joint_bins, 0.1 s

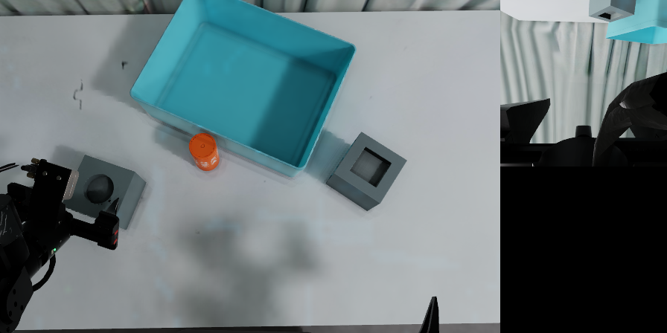R joints 1 3 2 -4 3 -2, 243 -257 261, 100 -3 -9, 3 100 -5, 97. L joints 9 100 39 13 17 19, 393 264 107, 67 -20 -72, 28 96 0, 96. Camera 268 2 763, 26 1 -96, 2 -100 0

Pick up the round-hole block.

128 128 128 128 128 128 255 127 131 127 132 128 128 254
